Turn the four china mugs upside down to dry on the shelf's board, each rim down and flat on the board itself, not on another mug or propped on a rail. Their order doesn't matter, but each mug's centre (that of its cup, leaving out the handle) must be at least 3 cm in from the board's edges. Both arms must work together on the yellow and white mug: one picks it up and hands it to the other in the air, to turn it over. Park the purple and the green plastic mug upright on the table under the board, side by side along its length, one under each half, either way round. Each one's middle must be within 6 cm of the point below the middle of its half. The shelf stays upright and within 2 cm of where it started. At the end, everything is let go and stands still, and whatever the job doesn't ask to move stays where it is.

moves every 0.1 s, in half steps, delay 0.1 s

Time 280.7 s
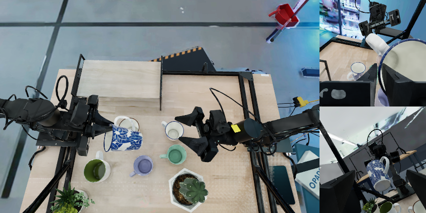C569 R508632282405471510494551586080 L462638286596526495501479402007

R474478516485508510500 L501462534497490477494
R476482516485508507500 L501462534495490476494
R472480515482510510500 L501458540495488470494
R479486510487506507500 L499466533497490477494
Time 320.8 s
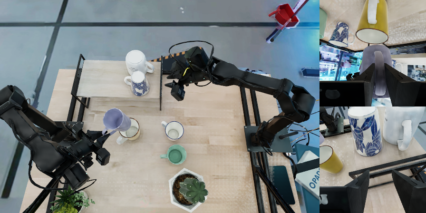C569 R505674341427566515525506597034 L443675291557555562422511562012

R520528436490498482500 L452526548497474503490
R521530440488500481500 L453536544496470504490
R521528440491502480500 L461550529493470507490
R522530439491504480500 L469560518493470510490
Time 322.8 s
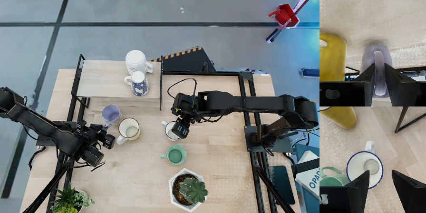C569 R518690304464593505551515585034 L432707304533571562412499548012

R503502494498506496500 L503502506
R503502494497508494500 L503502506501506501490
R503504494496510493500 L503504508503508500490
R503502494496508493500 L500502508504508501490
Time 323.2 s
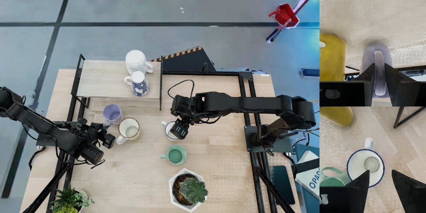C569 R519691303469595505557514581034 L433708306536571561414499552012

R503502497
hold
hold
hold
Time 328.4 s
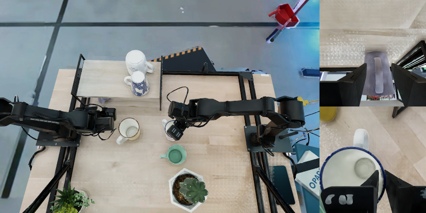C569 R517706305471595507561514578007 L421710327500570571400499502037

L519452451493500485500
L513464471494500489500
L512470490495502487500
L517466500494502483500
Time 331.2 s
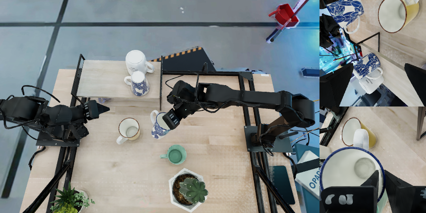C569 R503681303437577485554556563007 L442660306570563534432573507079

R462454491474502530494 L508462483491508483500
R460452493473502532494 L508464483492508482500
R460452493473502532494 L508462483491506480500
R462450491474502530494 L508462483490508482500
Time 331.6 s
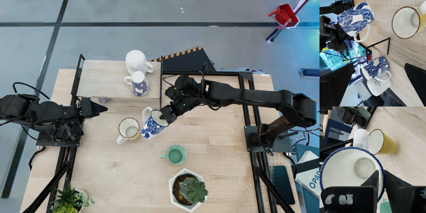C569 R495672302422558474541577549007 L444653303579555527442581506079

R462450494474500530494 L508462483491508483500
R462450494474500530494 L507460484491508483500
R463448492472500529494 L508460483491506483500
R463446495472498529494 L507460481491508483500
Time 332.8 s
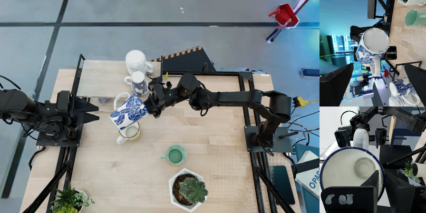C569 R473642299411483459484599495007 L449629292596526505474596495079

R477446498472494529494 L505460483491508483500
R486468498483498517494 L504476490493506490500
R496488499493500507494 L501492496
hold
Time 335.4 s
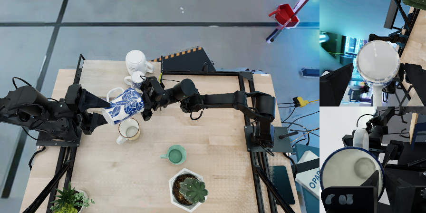C569 R470635298415467460471594483007 L462622291599510499490597478079

L510500498
L508500500
L508500500
L508500500
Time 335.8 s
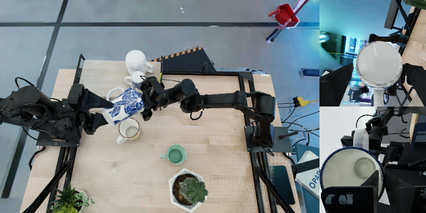C569 R470635298415467460471594483007 L464623291599510499490597478079

L508500500
L511500500
L507500498500500500460
L503500500500500500460
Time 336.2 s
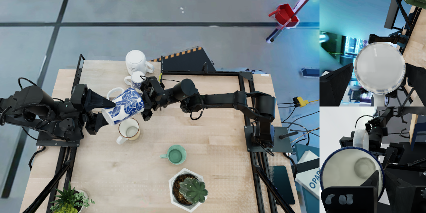C569 R470635298415467460471594483007 L466623291599510499490597478069

L500500500500500500460
L500500500500500500460
L500500500500500500460
hold
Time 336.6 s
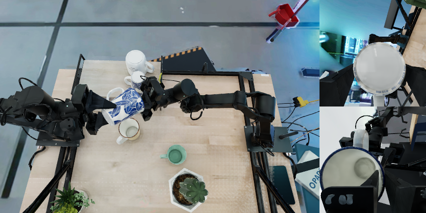C569 R470635298415467460471594483007 L466623291599510499490597478069

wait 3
R500500500501500499530
R500500500500500500530
R501500501500500500523
R500504500500500500505
R499506499
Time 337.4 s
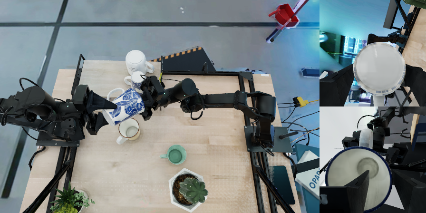C569 R470635299415466460471594483035 L466624291599511499489597478069

R499504499
hold
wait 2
R514506508
R530514515
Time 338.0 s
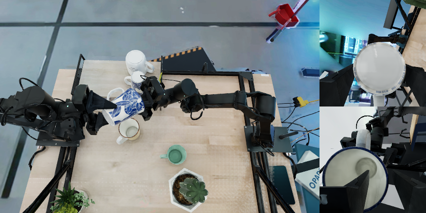C569 R471635299415467460471594483035 L466623291599511499489597478069

R546516521
R552520524
R556526523504500498500 L495506514494494500490
R556530520507500498500 L490510531489488500490
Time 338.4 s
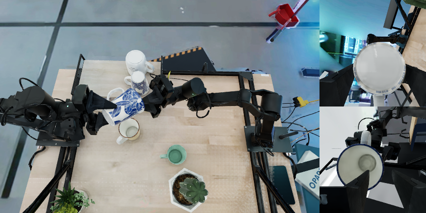C569 R481640304414467460471594484035 L465624292599511500489597477069

R538538506518500495500 L481518546482480502490
R524542495528502494500 L476520554479478502490
R507544481535502492500 L473522560477474501490
R495542479534502493500 L473524563475472501490
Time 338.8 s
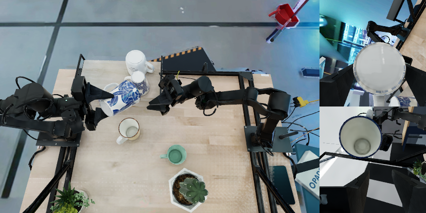C569 R487648304413477456475597500035 L461627302598513514493592462069

R482534478535500495500 L472526559473474499490
R475530474535500495500 L472528562475472501490
R471526472534498496500 L472528562476472499490
R470528474534498496500 L472526562476472499490
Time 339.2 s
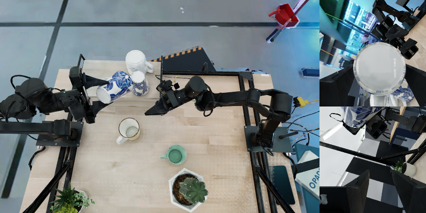C569 R482654298413492452478595523035 L455632315594516531503584446069

R470530477534498496500 L470528560473470499490
R473530480535498498500 L470528560473470499490
R475530482535496498500 L470528557474470498490
R477532486535496498500 L469530562476468499490
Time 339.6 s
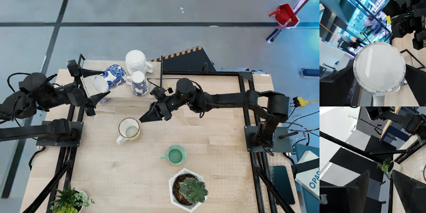C569 R477661294414505449479587545035 L449638328585522548518573434069

R480534489534496496500 L469530559474470498490
R481534488534496496500 L469530559474470498490
R483532489534494496500 L469532556474470498490
R484532491534492496500 L469528556474468498490
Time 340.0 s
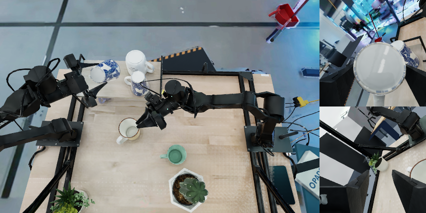C569 R473668292416519450479575563035 L442643339574530560533561428069

R487530493535492498500 L468530557474468498490
R490532493534492499500 L468530557474470498490
R491532495532492498500 L466530556473470496490
R491530497532492498500 L467530555474470495490
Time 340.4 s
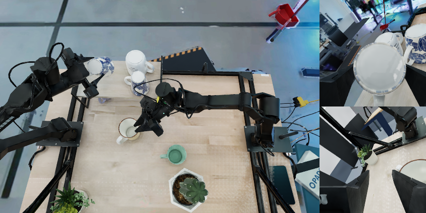C569 R471674290419532450476559577035 L435650351560541569551547428069

R493528496534492496500 L467530552474468495490
R494526497534490496500 L469528550474468495490
R494524497534488496500 L469526548474470495490
R494522500532490498500 L470526546474470495490
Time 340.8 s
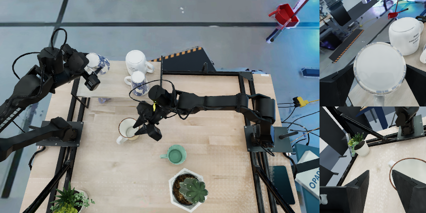C569 R470680290424546454471540587035 L429655361545552573568533434069

R496518499532490498500 L474522539474472495490
R497516500531488496500 L478518532476474494490
R497508500520492497500 L486512517486484495490
R499504501521492498500 L488508516487484496490
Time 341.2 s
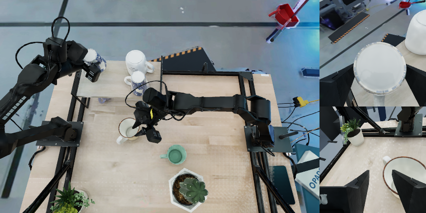C569 R470684290428556458465522591035 L424659367535561571580520443069

R500508500524490498500 L488510519484482496490
R500504500520492499500 L489508514487484496490
R499506499518492498500 L490508510486484495490
R497506500520492497500 L492508509484482496490
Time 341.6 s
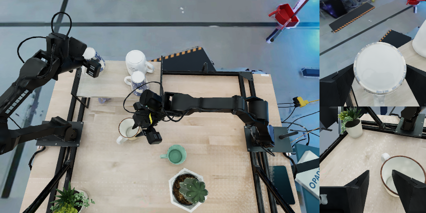C569 R469685290431562463461511591035 L422660369529566569585514450069

R499504501520492497500 L493506510486484495490
R500504500518490498500 L493508507487486496490
R499506501518490498500 L493506507487486496490
R499506501520490497500 L494506506486484495490
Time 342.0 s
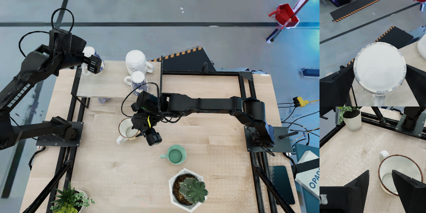C569 R469686290435568467454499589035 L421662371524572565591507459069

R499504501513496498500 L497506503491488497490
R500504500513494498500 L497506503491488497490
R501508499517490497500 L496508504487486496490
R501506501515492495500 L496504504490488496490
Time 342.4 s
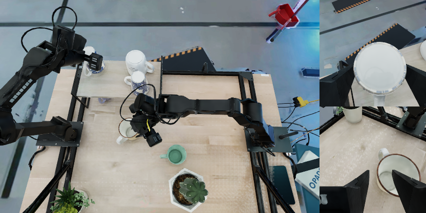C569 R469688290438573471449491586035 L420663372520576562595502467069

R499502501507496498500 L497502500494494497490
hold
hold
hold
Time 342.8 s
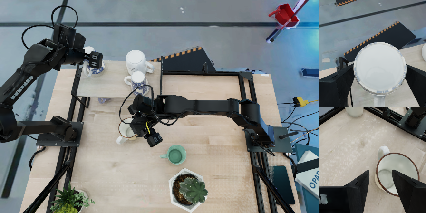C569 R469688290439574472447489584035 L420663372519577560595500470069

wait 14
R499520499500504500500 L503508500503502500490
R496540499500508500500 L504518498506504497490
R489542495500506500500 L501522499506504497490
R484534493 L501520499
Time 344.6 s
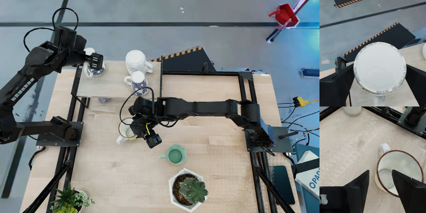C569 R468694290438574474450489586035 L420666372521576562595500469069

R481524493 L500518500
R483520492 L500516500
R490512496 L500510500
R491510497 L500508500
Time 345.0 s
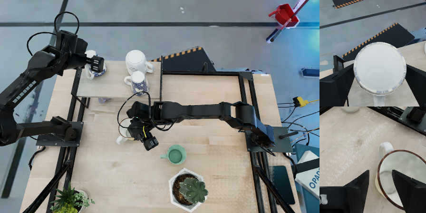C569 R465698288438574474450489586035 L420669372521576562595500468069

R491512497 L501508499
R494510497 L501508499
R493506499 L500510500
R493506499 L500510500
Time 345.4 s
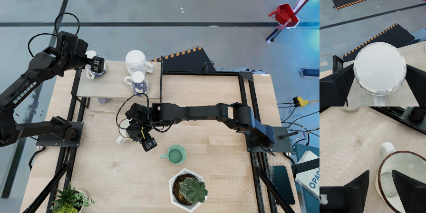C569 R464699288438574474450488586035 L420669372521575563595500468069

R494508497 L499512499
R494508497 L499514499
R494510497 L499514499
R497506497 L499514499
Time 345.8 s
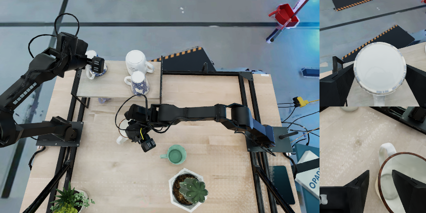C569 R463701288438574474450489586035 L421669372522573564595500468069

R497502500500500500465 L497514497
R500502500500500500465 L497514497
R500500500500500500477 L499512499
R500504500501500499491 L499512499
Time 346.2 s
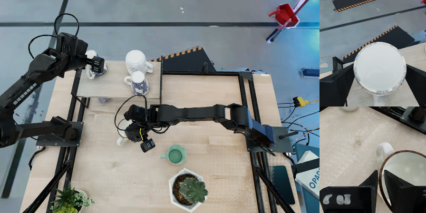C569 R462701288438574474450488586009 L420669372522573565595500468069

R500502500500502500491 L500512497
R501500501500500500491 L497512497
L500512497
L499514499
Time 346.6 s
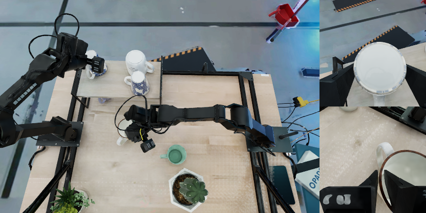C569 R462701288438574474451488586009 L420669372522573565595500468069

L499512499
L497510497
L497512497
L500512497
L500512497
L500512497
L497512497
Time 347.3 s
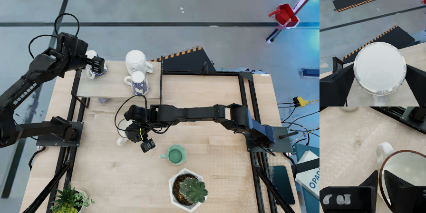C569 R462701288438574474451488586009 L421669372522573565595500468069

L497512497
R500472500 L499512499497502500514
R500444500 L500514497496502502511
R492424503506498506491 L498512496496500502510
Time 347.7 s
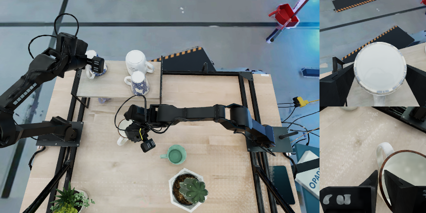C569 R463699287440576474450490586009 L420671372522574563595499467077

R483412509512496511491 L500504497
R483426509512496511491
R483432512517494517491 L492480482
R479430519523492522491 L486458462
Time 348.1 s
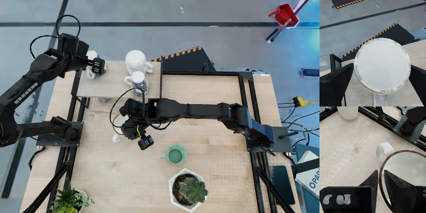C569 R460685289436573478449480584009 L420671371522575562595500467078

R484434520525492523491 L485444452
R488440516520492522491 L487446449500500497500
R493456516517494519491 L489452454
R496458518518496522491 L503454453498504490500
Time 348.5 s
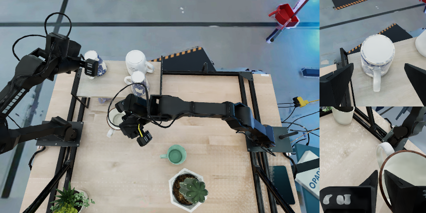C569 R457676293427567484448461576009 L418660361523575563594499467078

R499454521520494525491 L517456447495506482500
R500462517515496519491 L516468463497504483500
R502462521516496521491 L522474463495506482500
R502456527519496526491 L530470457494508475500
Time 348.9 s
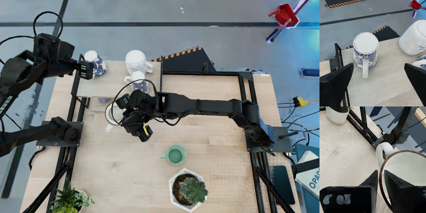C569 R458670296420559488451447570009 L421653354532573560593488465078

R505452535523496531491 L540462447492510470461
R508448538524498533491 L540462447491510469461
R511452535522498532491 L537462447492510470473
R514452535522498532491 L535460448491510469492
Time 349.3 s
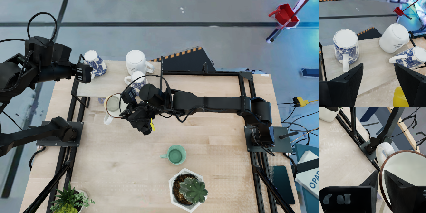C569 R459663304410542494463428558009 L429645343551567554585467460041

R515448531522498532491 L537458447491514469500
R518450528521498533491 L534458450488512469500
R519452526521498533491 L534458447488512469500
R522450526522498532491 L534456447488514469500
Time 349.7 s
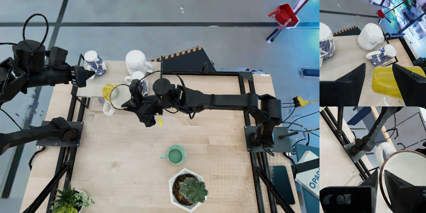C569 R462655310403523497478414547009 L436637333569558544573447457041

R526450522522498532491 L534456447488514466500
R530450518521498533491 L533456448486514465500
R536452509519496532491 L528460453485514466500
R540450505521496533491 L524464457484514468500
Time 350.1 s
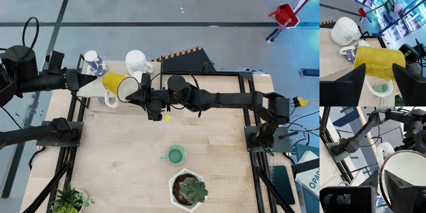C569 R467648313400503497496406534009 L443628323584543533554428457041

R541448500521498533491 L522472463485512469500
R540450496521498533491 L519478468484510471500
R532448492522496532491 L514480477485508472500
R525450494522498532491 L509484481487508473500
